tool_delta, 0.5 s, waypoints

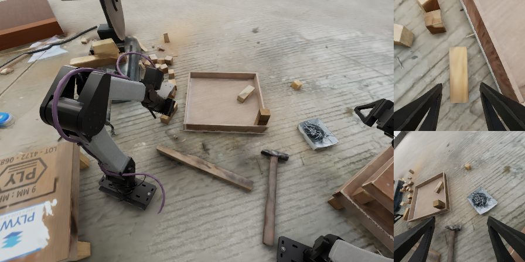R 479 398 326, -5 59 81, 90 38 -22, 79. L -131 627 553, 20 86 47, 92 -1 -39, 56. Camera 701, 0 82 57, 100 -1 0

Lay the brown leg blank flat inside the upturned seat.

R500500500500500500499 L507497493500506502501
